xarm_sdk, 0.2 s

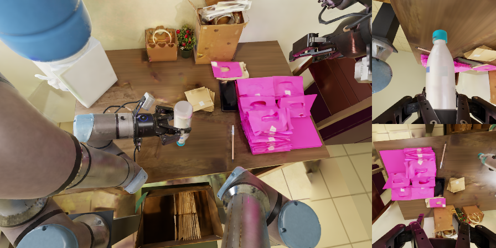R 383 -338 407, 47 7 -88, 4 100 9, 61. L 324 -47 181, 12 -95 -29, 97 17 -16, 52. Camera 68 0 747, 41 -8 -91, -9 -100 4
right.set_servo_cartesian([382.9, -338.1, 407.2, 174.0, 27.5, 175.1])
right.set_gripper_position(595)
left.set_servo_cartesian([324.1, -46.6, 180.5, -151.2, 70.8, 127.2])
left.set_gripper_position(508)

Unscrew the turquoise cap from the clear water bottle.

right.set_servo_cartesian([395.7, -250.0, 394.6, 161.8, 20.7, 163.6])
right.set_gripper_position(598)
left.set_servo_cartesian([340.4, 18.0, 205.8, -127.9, 50.3, 159.2])
left.set_gripper_position(117)
